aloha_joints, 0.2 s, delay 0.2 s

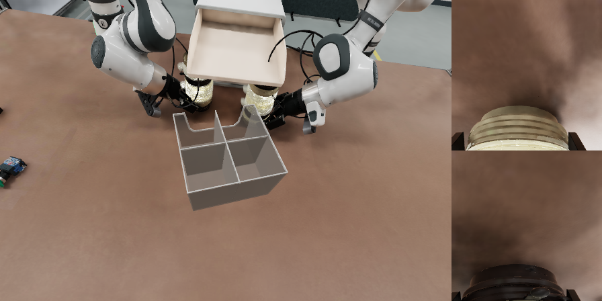R joints 17 29 19 -127 58 137 40, 330 -112 19, -42 56 -72, -82 -58 2, 89. L joints -14 27 -23 -132 -78 149 -36, 369 129 22, -16 -67 -73, 97 -24 1, 89. Camera 932 5 567, -59 2 -81, -9 99 9
[-0.252, 0.470, -0.397, -2.309, -1.370, 2.598, -0.622, 1.00, 0.295, 0.509, 0.340, -2.216, 1.005, 2.383, 0.698, 1.00]

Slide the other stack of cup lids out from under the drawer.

[-0.258, 0.503, -0.395, -2.285, -1.373, 2.602, -0.620, 1.00, 0.297, 0.530, 0.344, -2.207, 1.014, 2.397, 0.665, 1.00]
